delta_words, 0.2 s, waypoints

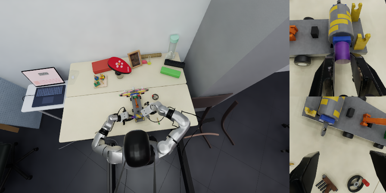R 6 884 252, -40 91 10, -51 -32 80, 69. L -119 939 198, 82 55 18, 21 1 -98, 19. Camera 994, -2 93 38, 100 2 0

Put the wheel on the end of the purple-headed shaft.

R right 20 down 3 away 18 tipaway 7 ccw 10 tipright 2 open 8 L tipaway 0 close 19
